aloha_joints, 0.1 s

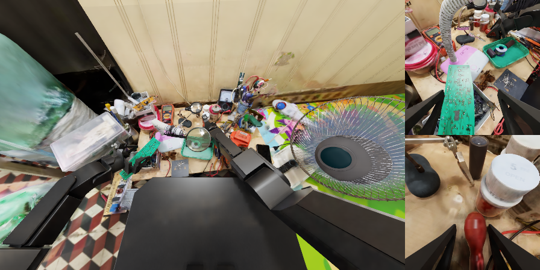R joints -23 -3 33 -49 -6 -2 21, 634 8 16, 69 30 -66, 46 -88 9, 49. L joints -25 -41 6 100 31 -33 -19, 407 309 149, 66 -48 -57, -59 -81 0, 85. Torso joints 327. Base. Camera 217 23 646, 50 0 -87, 0 -100 0
[-0.431, -0.707, 0.101, 1.753, 0.548, -0.571, -0.334, 0.85, -0.397, -0.050, 0.580, -0.853, -0.104, -0.040, 0.372, 0.49, 0.327, 0.000, 0.000, 0.000]

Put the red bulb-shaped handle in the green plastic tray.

[-0.431, -0.707, 0.101, 1.753, 0.548, -0.571, -0.334, 0.86, -0.406, -0.050, 0.580, -0.851, -0.104, -0.040, 0.373, 0.48, 0.327, 0.000, 0.000, 0.001]
